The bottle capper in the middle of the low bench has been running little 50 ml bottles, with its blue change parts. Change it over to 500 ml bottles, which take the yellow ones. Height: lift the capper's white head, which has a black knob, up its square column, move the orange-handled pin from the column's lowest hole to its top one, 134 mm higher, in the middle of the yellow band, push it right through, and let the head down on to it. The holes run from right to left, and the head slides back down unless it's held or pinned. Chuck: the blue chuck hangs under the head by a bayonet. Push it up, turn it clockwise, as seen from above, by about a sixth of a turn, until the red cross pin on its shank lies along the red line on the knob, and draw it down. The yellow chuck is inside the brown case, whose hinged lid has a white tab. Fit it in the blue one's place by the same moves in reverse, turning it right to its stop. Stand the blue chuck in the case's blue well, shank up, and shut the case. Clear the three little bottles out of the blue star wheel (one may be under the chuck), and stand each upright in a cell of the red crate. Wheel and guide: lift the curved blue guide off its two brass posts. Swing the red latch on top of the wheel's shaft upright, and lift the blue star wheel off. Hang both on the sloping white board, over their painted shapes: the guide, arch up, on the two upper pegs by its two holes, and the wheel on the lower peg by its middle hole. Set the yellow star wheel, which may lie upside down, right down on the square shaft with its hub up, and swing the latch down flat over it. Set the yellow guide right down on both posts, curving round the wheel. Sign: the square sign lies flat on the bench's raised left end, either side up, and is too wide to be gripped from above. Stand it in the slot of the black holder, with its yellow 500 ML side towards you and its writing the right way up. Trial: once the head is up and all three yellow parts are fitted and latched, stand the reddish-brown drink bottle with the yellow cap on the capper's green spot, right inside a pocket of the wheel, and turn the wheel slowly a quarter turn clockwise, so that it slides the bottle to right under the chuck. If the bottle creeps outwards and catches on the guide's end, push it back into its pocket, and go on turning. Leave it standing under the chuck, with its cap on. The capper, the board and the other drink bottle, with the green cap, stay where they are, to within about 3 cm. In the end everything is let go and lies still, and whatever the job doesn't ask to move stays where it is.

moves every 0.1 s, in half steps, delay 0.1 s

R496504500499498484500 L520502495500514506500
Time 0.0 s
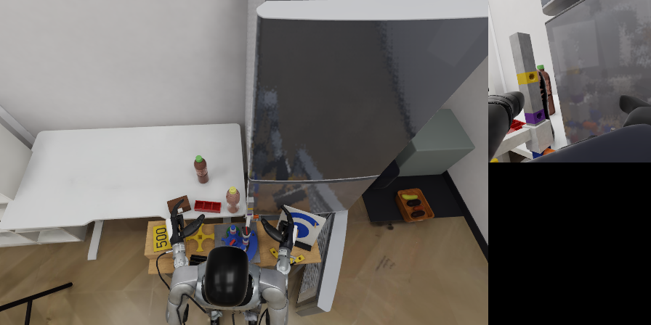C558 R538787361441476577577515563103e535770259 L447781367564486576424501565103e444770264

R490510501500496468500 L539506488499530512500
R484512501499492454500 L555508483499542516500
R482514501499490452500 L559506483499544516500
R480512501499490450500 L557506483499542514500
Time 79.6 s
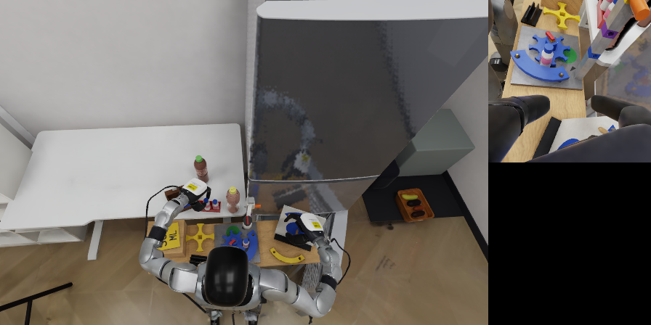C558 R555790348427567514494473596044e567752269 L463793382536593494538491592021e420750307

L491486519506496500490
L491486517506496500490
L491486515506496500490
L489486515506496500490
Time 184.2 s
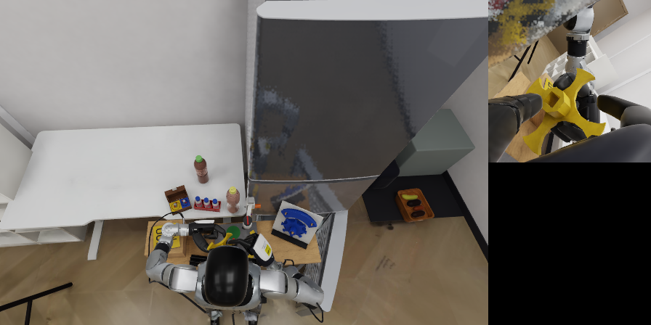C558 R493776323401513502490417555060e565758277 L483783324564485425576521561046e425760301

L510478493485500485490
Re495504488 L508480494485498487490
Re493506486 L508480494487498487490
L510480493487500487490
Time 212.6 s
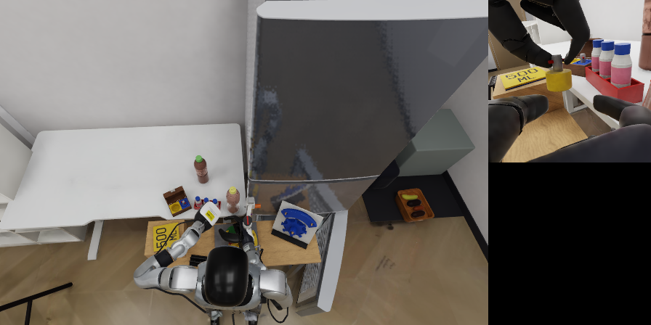C558 R481811356406507533534510594049e541774277 L465802362487598518559493581015e418754293

L522498497502498502491
L520496497
L520496497
L520496497
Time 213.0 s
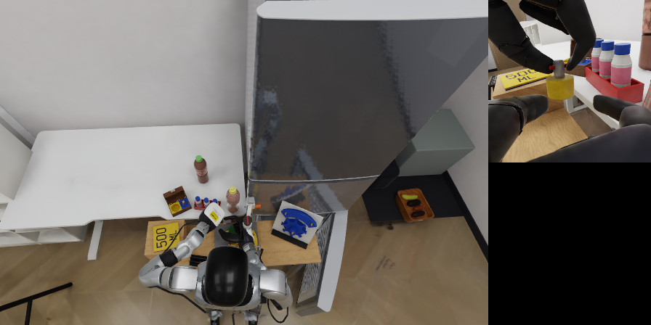C558 R481811356406507533534510594049e541774277 L469803361486598517558494581015e421758294

L520494499
L516494499504500500491
L510494499
L504494502
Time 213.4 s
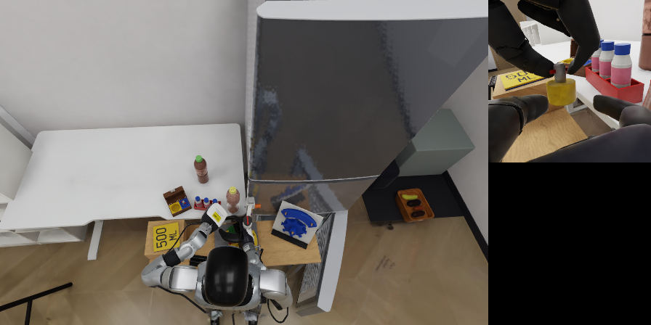C558 R481811356406507533534510594049e541774277 L471803361487598517558494581015e422760295

L502492502
L504494500
L504492500
L504494500
L504496500
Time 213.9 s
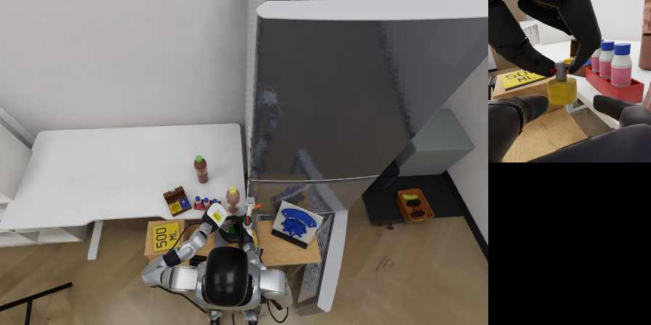C558 R481811356406507533534509594049e541774277 L471802361486597518558493581015e422760295

hold
hold
hold
R486502503496494502500
R474502505494488504500
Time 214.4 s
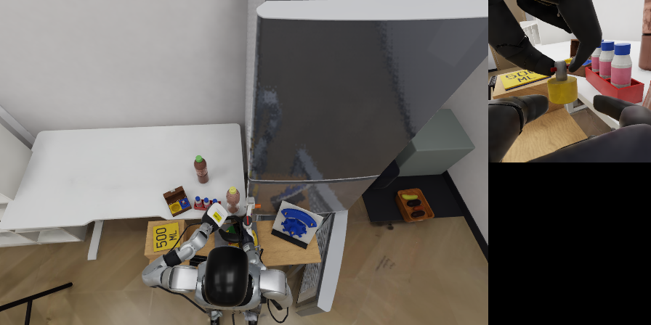C558 R481811356406507533533509594049e541774277 L472802361486597519558492581015e423760295

R470504506492486504500
R478506503492490504500
R482506501494494502500
R482502503
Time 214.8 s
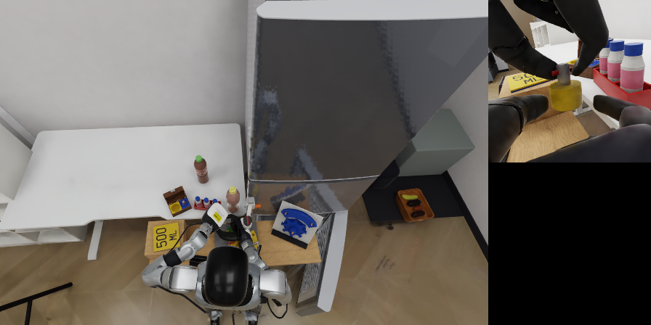C558 R477811357404506526527512596049e540775280 L472802361486597519558492581015e423760295

R480500503
R480500503
R480502505
R484502505
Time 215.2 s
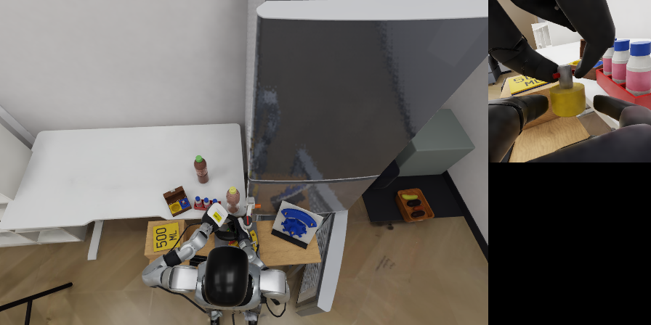C558 R474811357403505525526514596049e538775281 L472802361486597519558492581015e423760295

R490500503
R496500500
R496498502
R496498502
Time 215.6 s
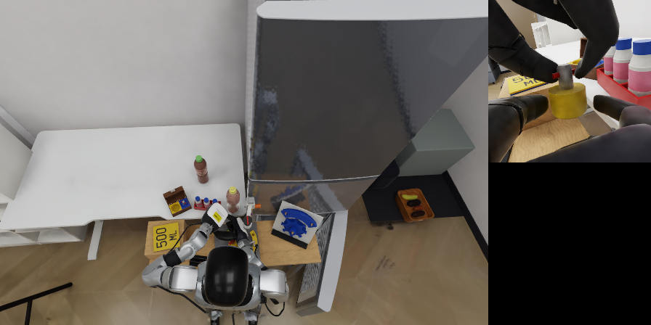C558 R473812357403506525526514596050e537776282 L472802361486597519558492581015e423760295

R496498502500500502460
R498498500500500502460
R498498500500500500469
R500498502500500500470
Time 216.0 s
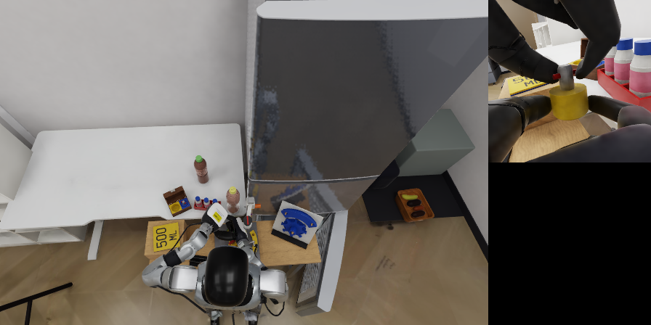C558 R473812357403506525526514596037e537776282 L472802361486597519558492581015e423760295

R500498502500500500470
R500498502500500500470
hold
hold
hold
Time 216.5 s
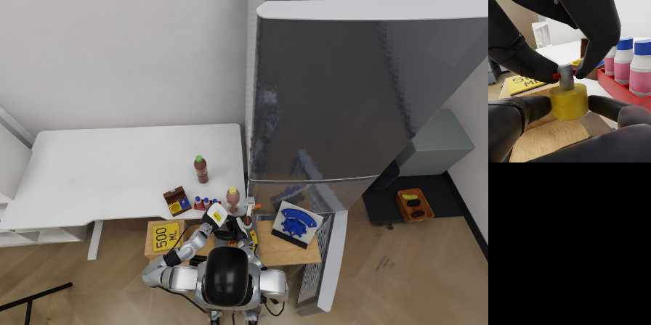C558 R472812357403506525526514596037e537776282 L471802361486597519557492581015e423760295

hold
L500500498500500500523
L500500498500500500523
L500500498500500500516
L500500500500500500505
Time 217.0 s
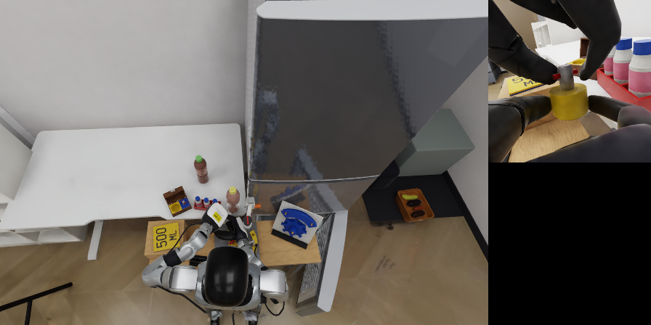C558 R473812358403506525526514596037e537776282 L472802361487597519558492581023e423760295

hold
hold
hold
L496472508500496498532
L493444514500492496532
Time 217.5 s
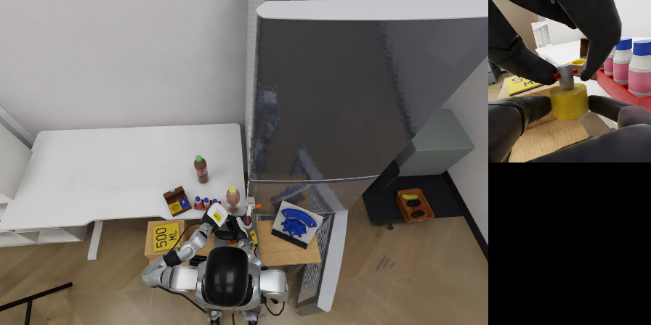C558 R473812358403506525526514596037e537776282 L472802361486597519557492581031e422760295

L493444514498492496518
R525492489502508504490 L477450527498488494505
R549484479504514506490 L462456542496484492500
R565474474508518508490 L451452555495480490500
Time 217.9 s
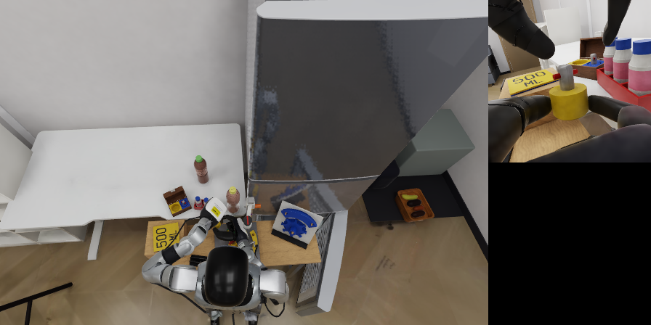C558 R475812356404505527528515595037e538775280 L470793364488598518554491584051e422758299

R547476485508514506490 L462466542496484492500
R547474485508514506490 L456474542493480490500
R557476481506518506490 L447476551493476488500
R571474472508520506490 L433472562493470486500
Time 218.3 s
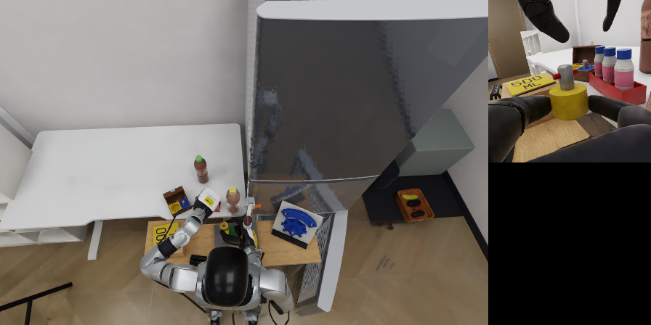C558 R484808352407501536536512592037e542773272 L464788372492599514545491589051e421754303

R547478485506514506490 L452478545497478490500
R547476485508514506490 L452480543497478490500
R561480479506518506490 L444480547497476488500
R572478470508520506490 L435478556497472486500
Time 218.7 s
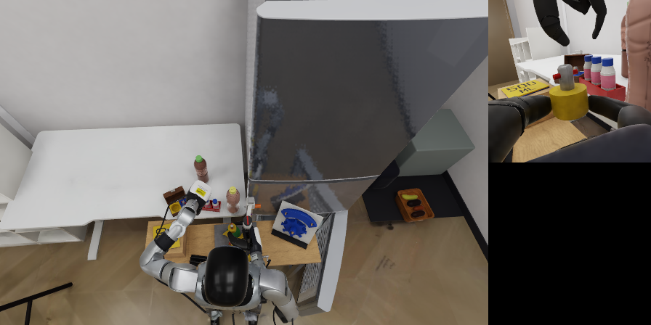C558 R493805349411497545544510589037e545770266 L456786379496599509533492594051e420752306

R571464474508520506490 L427480556497468484500
R567454476508520506490 L423482556495464482500
R555458481506516504490 L433484548497470484500
R534454490504510502490 L432488544497468482500
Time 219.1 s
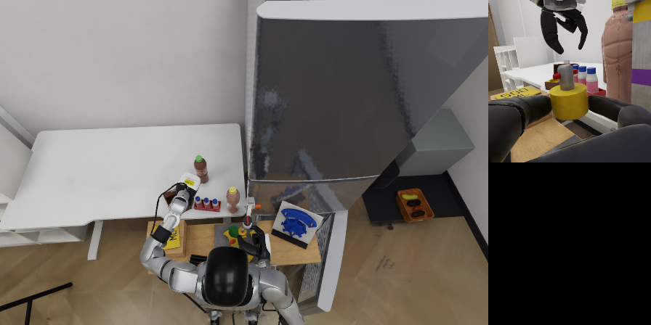C558 R505799344417492555554509584037e548765258 L445785387502600506516494599051e421750309

R516450497 L428490542497466480500
R508462498 L440488537497470484500
R506484500 L436490534497470482500
R506500498 L430492532497466480500
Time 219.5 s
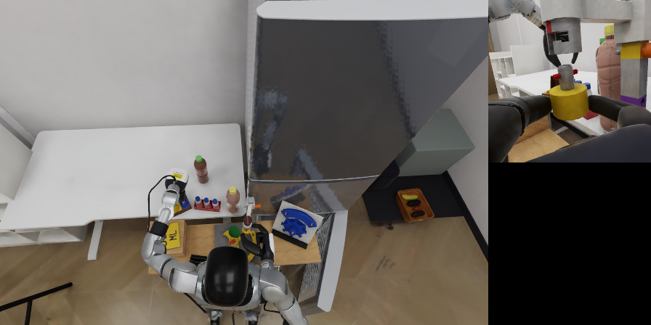C558 R507791344418489557556508582037e550762255 L435785392509600503498497600051e422748312

R506508498 L443492525497472484500
R504510496 L441494519497470482500
R504510496 L441494515497470482500
R504510496 L445494513499474482500
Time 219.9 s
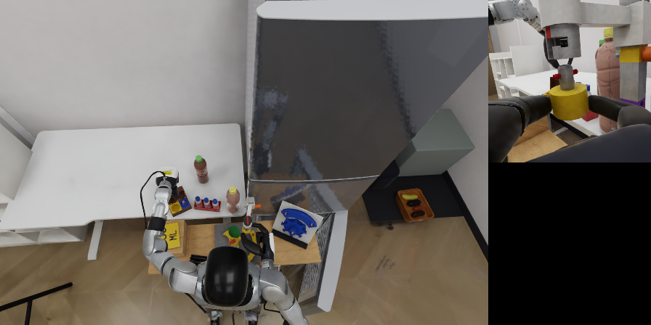C558 R507790344418489557556508582037e550761255 L425786395516599502481501598051e423746315

R504508498 L464506508501482488500
R502504498 L480514503502488492500
R502504498 L486514503504490494500
L486512503502492494500
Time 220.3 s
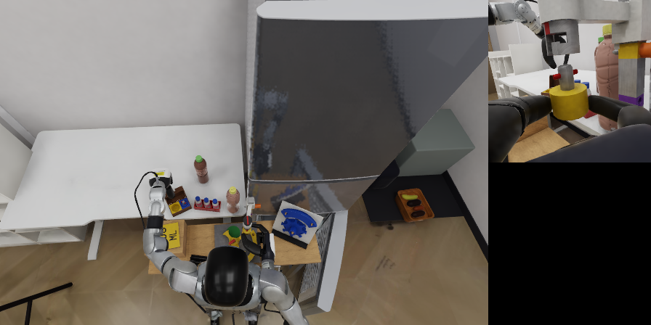C558 R508791344419491557557508582037e550761255 L419790395521598502472504596051e424745316

L488508503502494494500
L490506503502494494500
L494502504504494496500
L494502504504494496500
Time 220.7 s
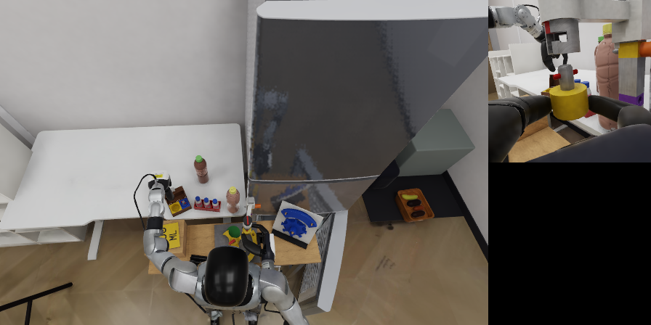C558 R508791344419491557557508582037e550761255 L417794395523597501469506595051e424747315

L492502504504494496500
L494498506504496496500
L494494506
L496492504
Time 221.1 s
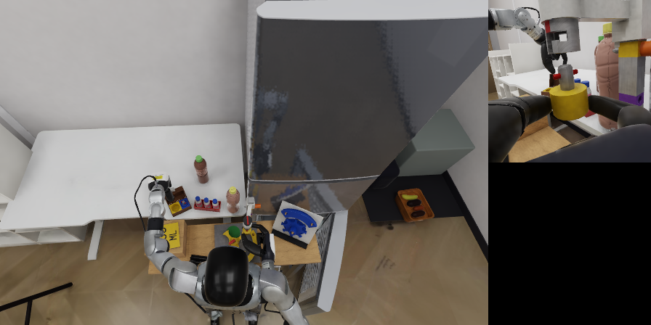C558 R508791344419491557557508582037e550761255 L417796394523597502467506594051e424747315

L498490506
L498488506
L498486506
L498486506
